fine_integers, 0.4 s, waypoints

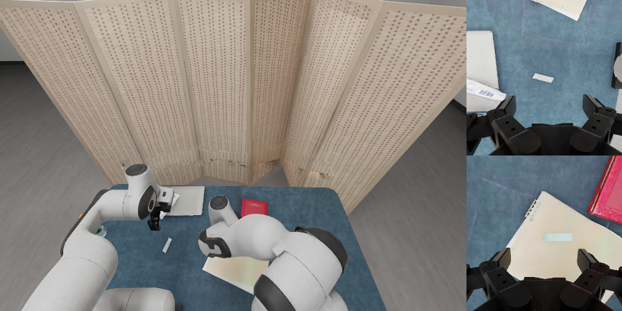R 317 -14 139, 2 0 -100, 19 -98 1, 85. L 326 250 306, -3 0 -100, -100 -1 3, 85. Camera -116 -64 1161, 70 -1 -72, -1 -100 0
31656,-1422,13892,31199,3061,358,8457,32589,25024,30607,22155,-22033,-291,8489

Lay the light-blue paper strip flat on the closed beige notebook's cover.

30881,-1670,14268,31229,3237,0,8469,32586,25022,30603,22155,-22032,-292,8490
